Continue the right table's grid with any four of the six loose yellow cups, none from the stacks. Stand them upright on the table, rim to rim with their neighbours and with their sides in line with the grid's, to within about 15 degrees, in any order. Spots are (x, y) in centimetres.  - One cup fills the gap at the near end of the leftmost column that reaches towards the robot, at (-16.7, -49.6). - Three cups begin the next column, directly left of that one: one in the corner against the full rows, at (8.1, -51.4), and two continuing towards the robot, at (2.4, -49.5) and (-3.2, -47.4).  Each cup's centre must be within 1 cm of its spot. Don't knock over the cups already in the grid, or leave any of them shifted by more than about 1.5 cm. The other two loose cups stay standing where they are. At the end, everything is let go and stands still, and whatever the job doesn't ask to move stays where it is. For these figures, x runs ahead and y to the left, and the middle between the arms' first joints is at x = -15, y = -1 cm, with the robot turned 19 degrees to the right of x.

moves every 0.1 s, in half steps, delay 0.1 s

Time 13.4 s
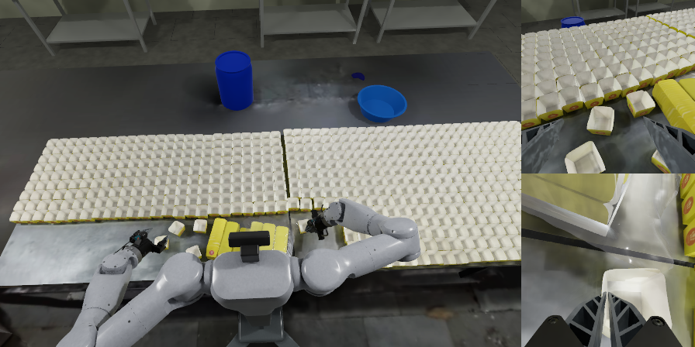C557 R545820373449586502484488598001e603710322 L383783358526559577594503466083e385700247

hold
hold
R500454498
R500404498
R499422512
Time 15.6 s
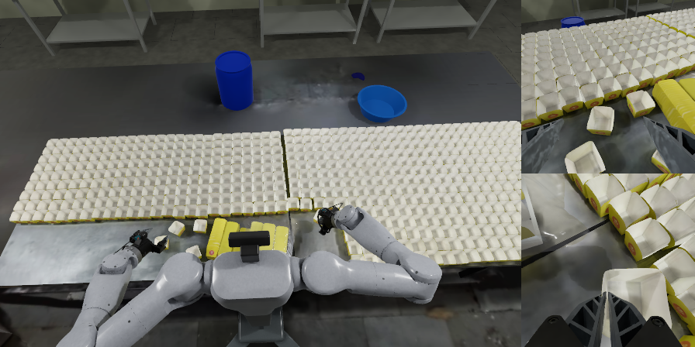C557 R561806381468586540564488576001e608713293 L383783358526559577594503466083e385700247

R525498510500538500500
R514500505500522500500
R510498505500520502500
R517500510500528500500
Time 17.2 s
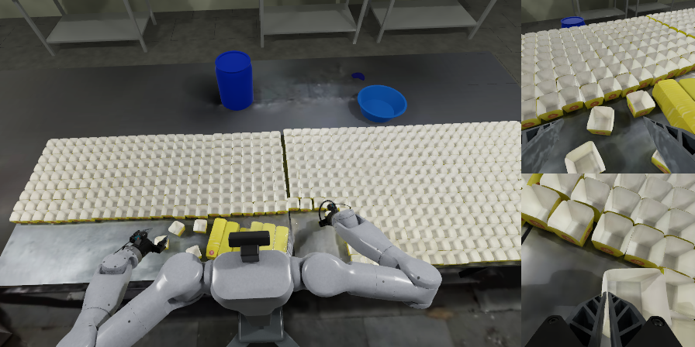C557 R572806386495586551595488529001e607715291 L383783358526559577594503466083e385700247

R506500505500512502500
R505498507500512502500
R507498507500512500500
R508500505500512498500
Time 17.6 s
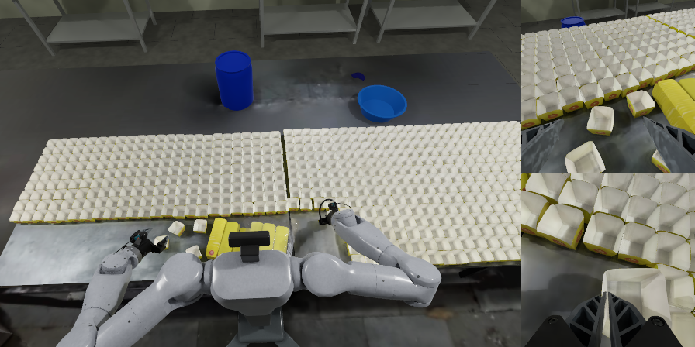C557 R574806387499586551597489520001e607714292 L383783358526559577594503466083e385700247

R506500505500508500500
R504496504500518500500
R510492505502534500500
R502494504502520500500
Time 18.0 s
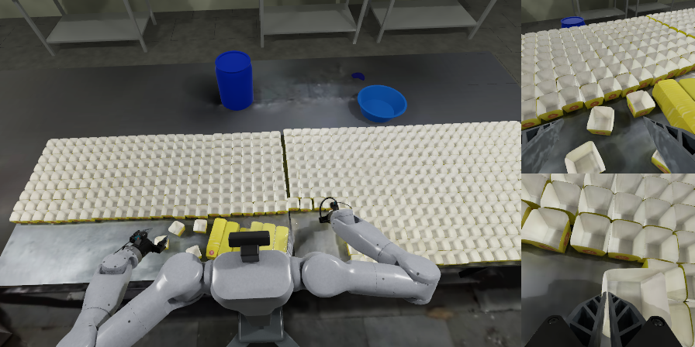C557 R576806387508586551599489504001e608714294 L383783358526559577594503466083e385700247

R496498504
hold
hold
hold
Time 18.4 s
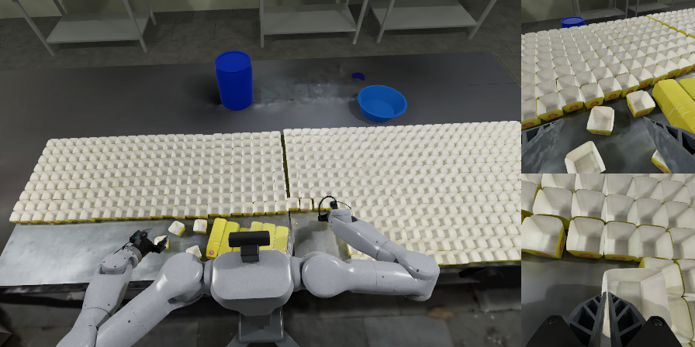C557 R575805388508586551599489503001e608714296 L383783358526559577594503466083e384701249

hold
L510508501498506502500e493502507
L532530499490524503500e477506528
L561558494480546504500e457512556
L574578487471560509500e444518579
L572586479467568513500e443522597
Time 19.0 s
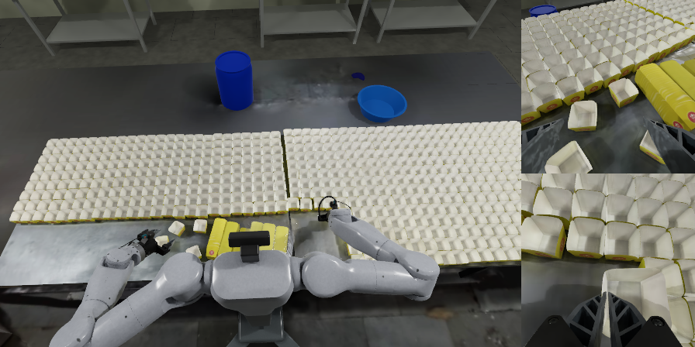C557 R575805388508586551599489503001e608713296 L395796355545572553576499435083e377703260

L561582471467570513500e448524606
L543572472469562513500e459522601
L526554476475548514500e472518584
L513532487485530509500e485510553
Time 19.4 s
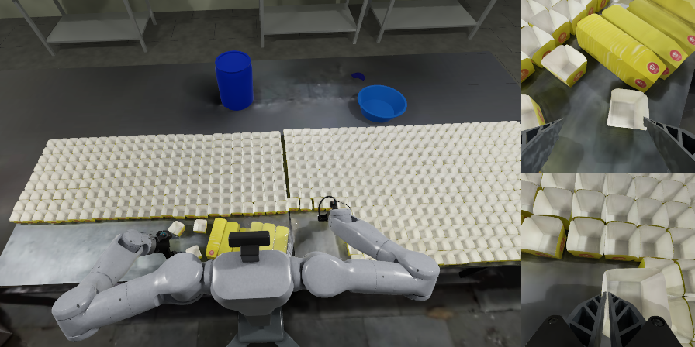C557 R575805388508586551599489503001e608713296 L402808350552584517546490412083e370706275

L504512496494512503500e494504524
hold
hold
hold
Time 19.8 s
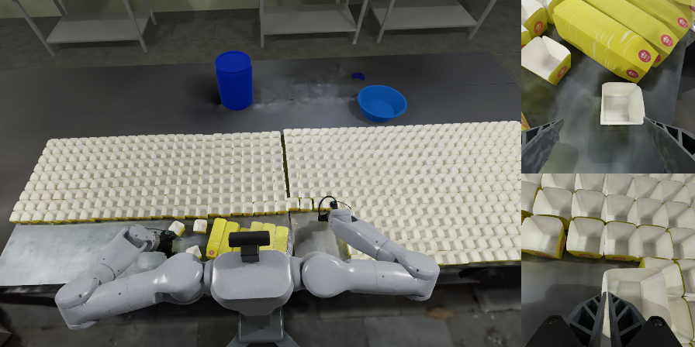C557 R575805388508586551599489503001e608713297 L403809349552584514544488411083e369707279

hold
R503510506 L506506503500500500460
R505520513 L510512505500500500460
R505526514 L512516503500500500460
R503526514 L512516503500500500473
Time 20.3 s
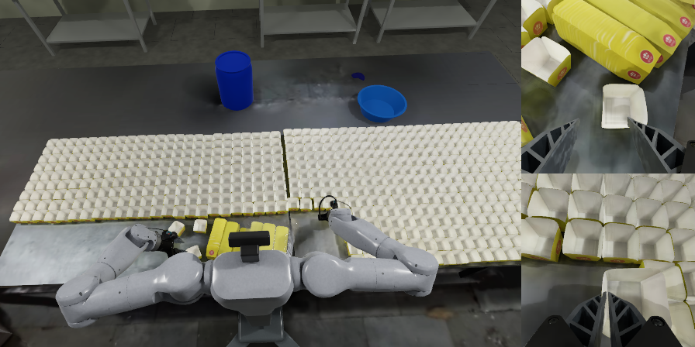C557 R576809391509585551599489502001e608711302 L404811350551584515544489411032e368708281

R503526514 L512514503500500498485
R503526512 L512514503498500498495
R505528513 L512516503
R503524510 L510514503
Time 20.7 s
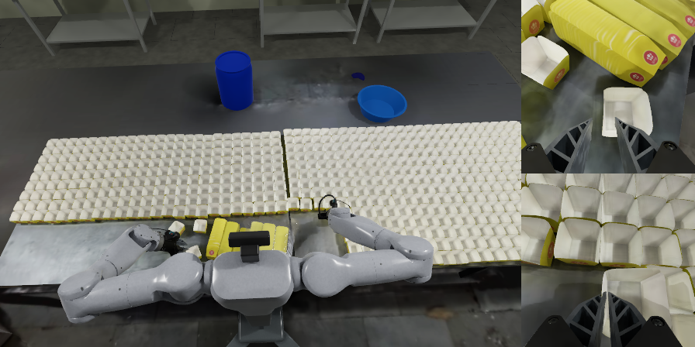C557 R577813394509585551599489502001e607709310 L406814352552584514543488411023e368708284

R501524506 L512516501
R500528504 L514520501
R502532504 L516524499
R501532506 L516524501
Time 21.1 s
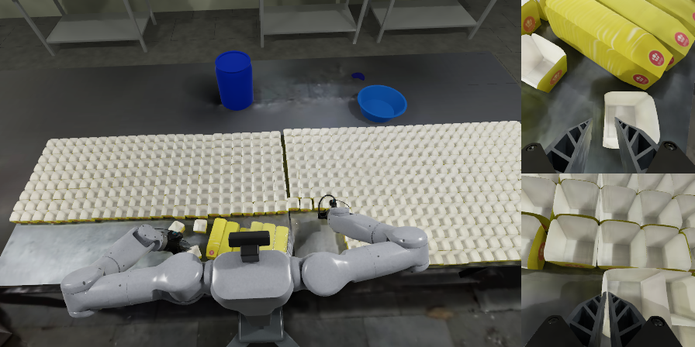C557 R578818396509585551599489502001e605708317 L409818352552584515544488411023e368709287

R500528504 L514520501
R498516500498500500522 L508510499500502500478
R498506498498500500522 L502504498500502500477
R498500500498500500515 L500502498500500500490
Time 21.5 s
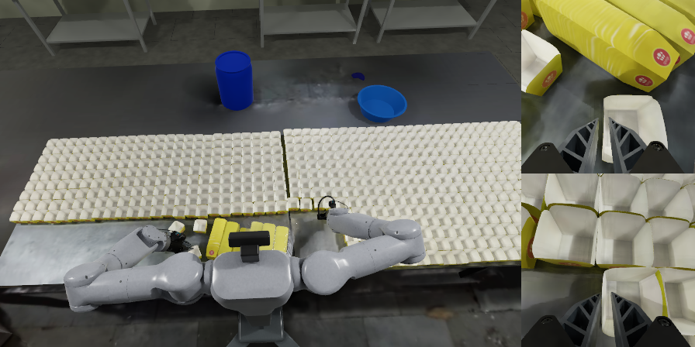C557 R578821396509586551599489502020e604708321 L410820352552584514543488410000e367710290

hold
hold
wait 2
R498470482 L500452498
R493438463 L500402498
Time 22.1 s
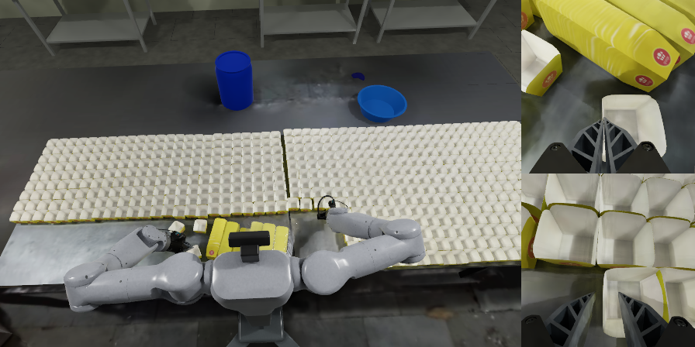C557 R578817393510587549599487504022e605708315 L410814351552585512543486411000e368709286

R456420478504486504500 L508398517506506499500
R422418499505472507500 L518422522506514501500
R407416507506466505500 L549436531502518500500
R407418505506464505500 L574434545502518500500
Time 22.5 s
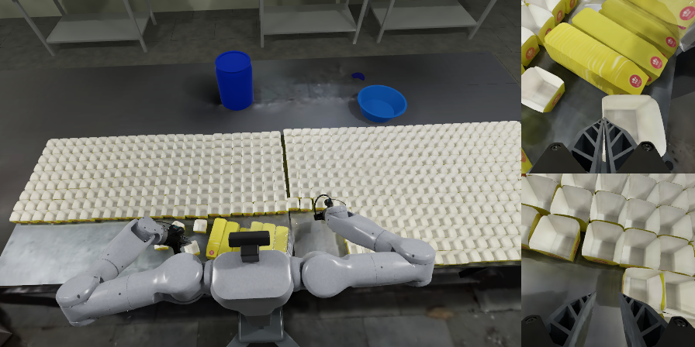C557 R566804391500586550597488520022e607710305 L414801354552585509536488408000e368708283

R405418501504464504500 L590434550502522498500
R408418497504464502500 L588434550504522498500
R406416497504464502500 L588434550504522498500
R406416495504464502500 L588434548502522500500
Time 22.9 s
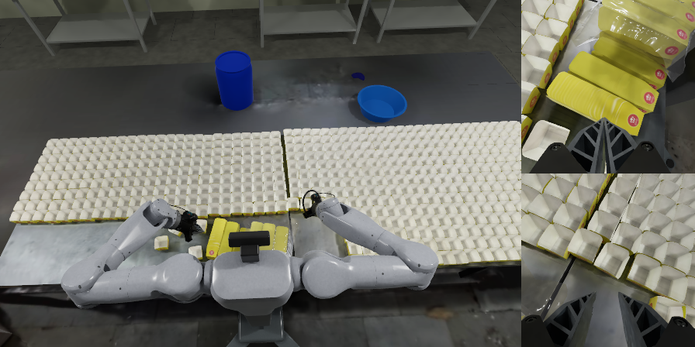C557 R545786390484586549588490546022e607709304 L434786364554584501521488403000e368709298

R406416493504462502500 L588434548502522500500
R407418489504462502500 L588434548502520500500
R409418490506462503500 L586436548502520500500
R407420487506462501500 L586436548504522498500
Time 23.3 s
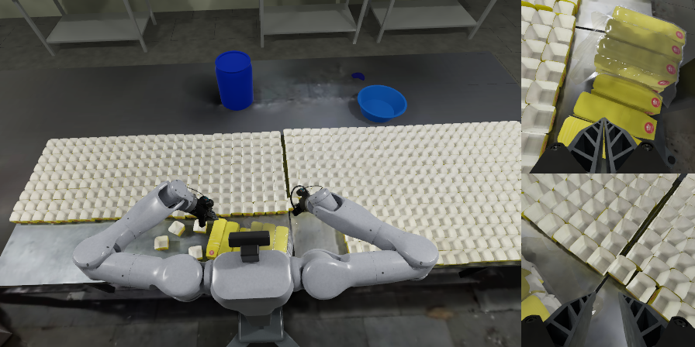C557 R526770388470584544573491568022e606704311 L451774373553584493508488401000e372707317

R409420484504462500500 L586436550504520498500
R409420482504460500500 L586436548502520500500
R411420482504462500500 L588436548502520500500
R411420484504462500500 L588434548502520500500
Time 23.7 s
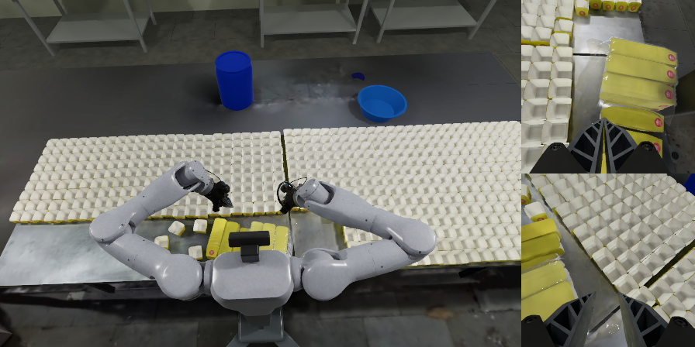C557 R508755383457583535553491585022e602693320 L468762383552584487494488401000e382703336

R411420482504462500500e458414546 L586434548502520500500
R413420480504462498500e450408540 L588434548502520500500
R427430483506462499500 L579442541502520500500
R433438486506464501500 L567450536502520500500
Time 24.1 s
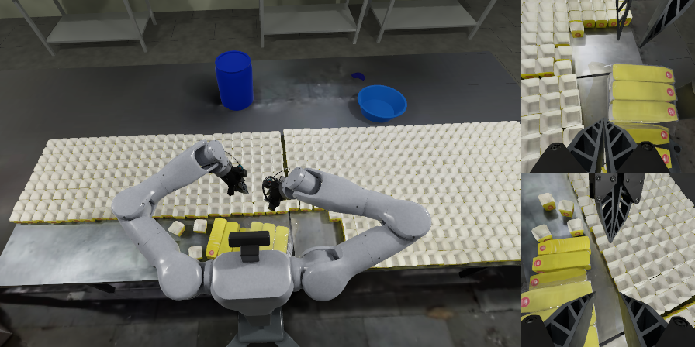C557 R493741379449582525531490595022e596681327 L482751390550584480482488402000e393698348

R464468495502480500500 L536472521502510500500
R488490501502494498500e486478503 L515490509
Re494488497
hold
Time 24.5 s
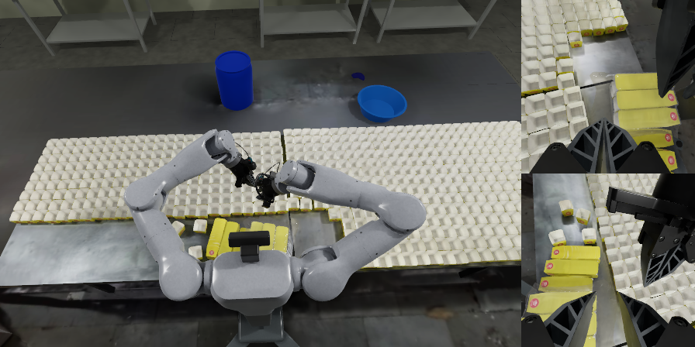C557 R489737379448582522523489597022e592676329 L487748393549584479477489403000e400695353

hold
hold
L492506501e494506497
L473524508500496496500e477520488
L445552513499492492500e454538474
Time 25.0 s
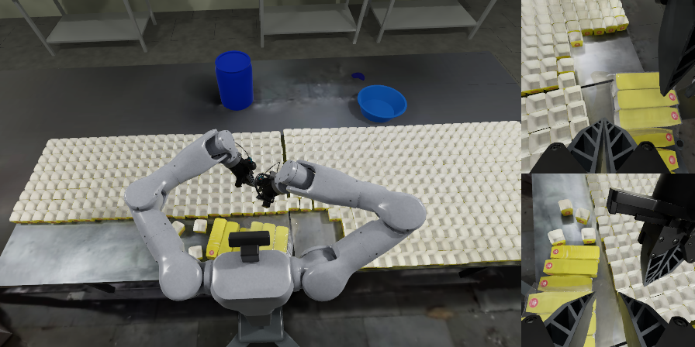C557 R489737379448582522523489597022e592676329 L484751394551584480478490403000e396699350

L415582512497486490500e436554456
L389606504497480490500e422564436
L369624488497478492500e415566416
L355634464497476494500e415560396
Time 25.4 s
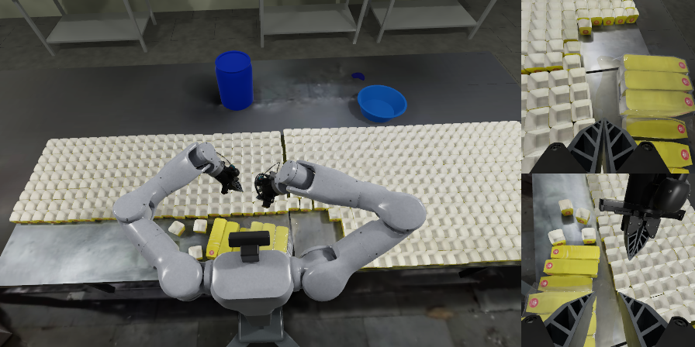C557 R489737379448582522523489597022e592676329 L461772395558580487490491401000e383709337

L347638442496474496500e421550378
L341634415496472500500e430532365
L345620395496474504500e443512360
L352602380495478506500e458492366
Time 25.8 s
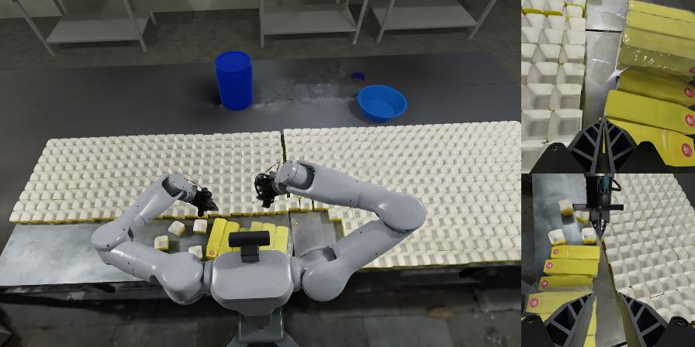C557 R489737379448582522523489597022e592676329 L431797378560580497507491401000e371714314

L367580375495480508500e473476377
L385560377495482510500e484464392
L408540391495486510500e494462413
L434524414495492508500e500466438
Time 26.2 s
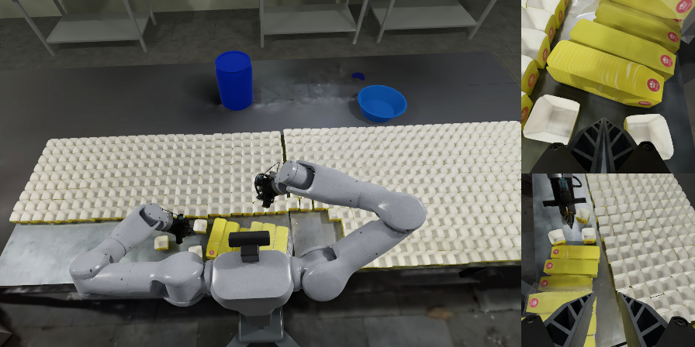C557 R489737379448582522523489597022e592676329 L410808357555584501518489402000e367710296

L461512446496496504500e501478464
L484504476e501490486
L496500496
hold
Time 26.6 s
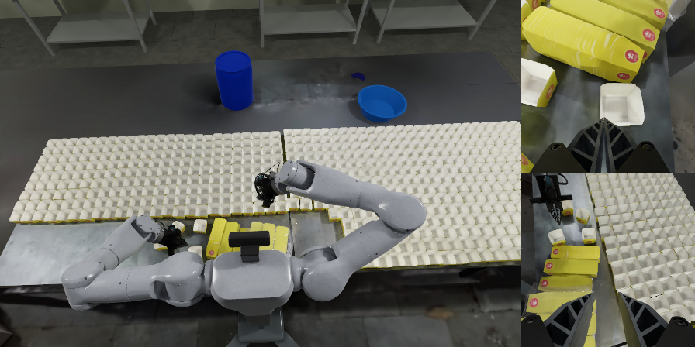C557 R489737379448582522523489597022e592676329 L407810352554584500519488403000e367707291

hold
hold
L506508501502498500522
L514516501502498500522
L520522498500500500516
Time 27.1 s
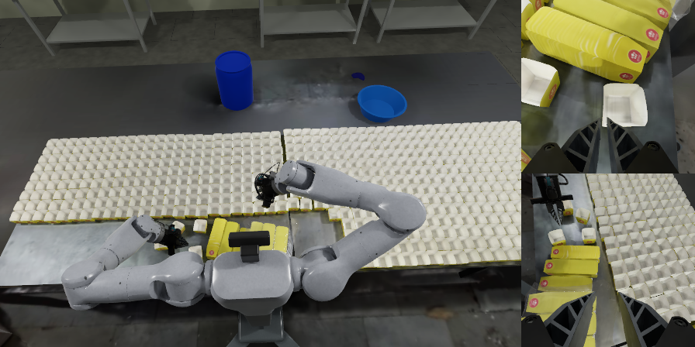C557 R489737379448582522523489597022e592676329 L408811353554584503521490403021e367708292

L524524500
L520520500
L516520497
L516524497
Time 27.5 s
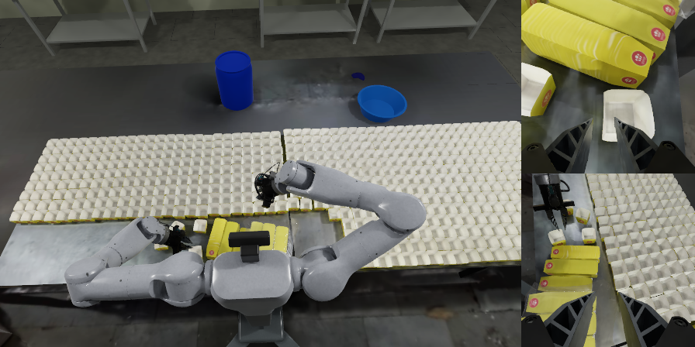C557 R489737379448582522523489597022e592676329 L411815353554584503521490403022e367710294

L516528497
L518528498
L512520497
L506508497498500500478
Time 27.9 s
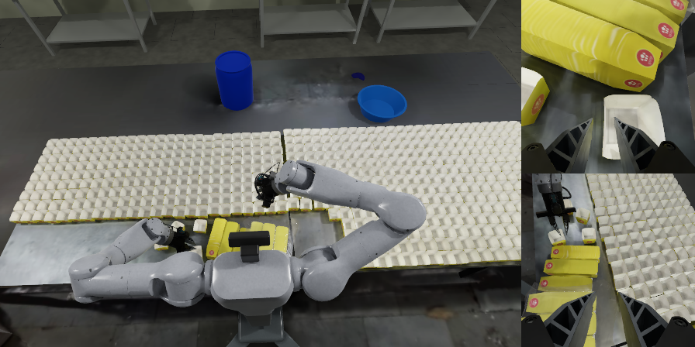C557 R489737379448582522523489597022e592676329 L414819353554584502520489403022e367712296

L500502498498500500478
L500502498500500500491
hold
hold
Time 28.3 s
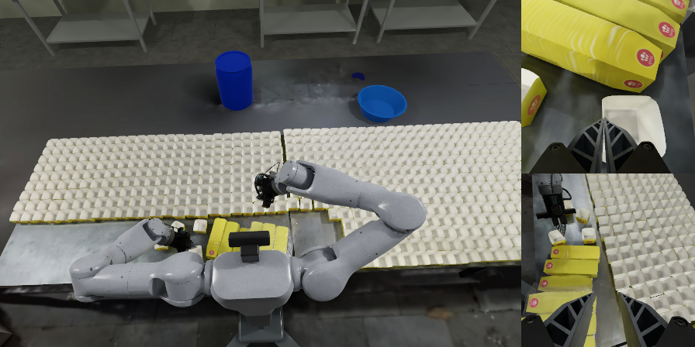C557 R489737379448582522523489597022e592676329 L414820353554584502521489403000e367711295

hold
L500452498
L500404498
L509378513502516500500
L520380518502532500500
L518428522504522500500
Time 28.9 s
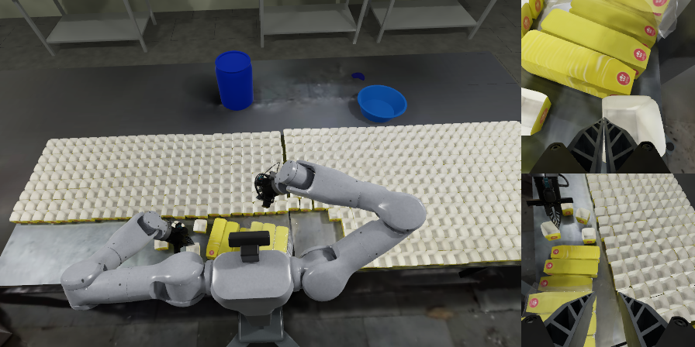C557 R489737379448582522523489597022e592676329 L417798353554584494508488401000e367707291

L507476515506506501500
hold
hold
hold
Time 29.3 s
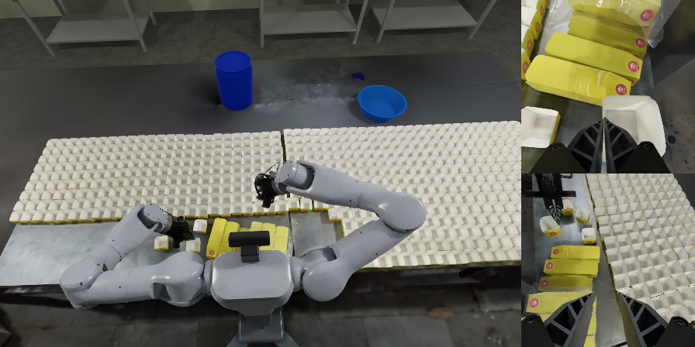C557 R489737379448582522523489597022e592676329 L417796355553584495507489401000e367708292

hold
L505498507e499504506
L524492526500502496500e500512524
L550482551501504490500e499524550
L575470575501506486500e503530577
L596456591501510486500e511530599
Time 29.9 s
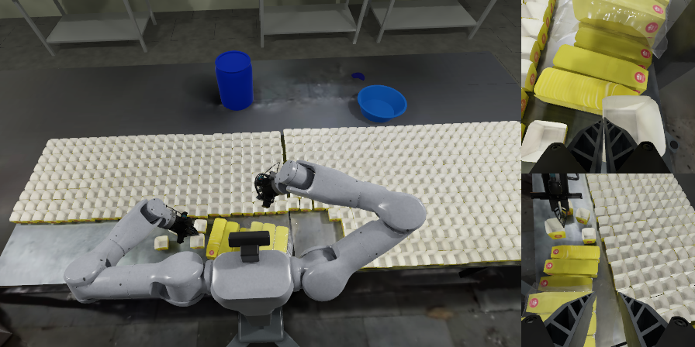C557 R489737379448582522523489597022e592676329 L426793363558581494505489401000e368710300

L613440599501514488500e521520620
L625424600501516490500e536504632
L632410593503520494500e550484637
L633400581502522498500e564462634
